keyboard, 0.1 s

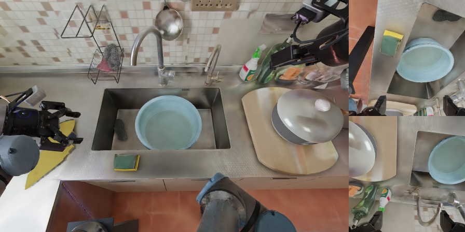R 289 308 321, -4 86 50, -99 3 -12, 88. L -288 490 226, 66 71 23, -33 0 95, 88. Camera 748, 1 88 48, 100 -1 0

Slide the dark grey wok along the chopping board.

-
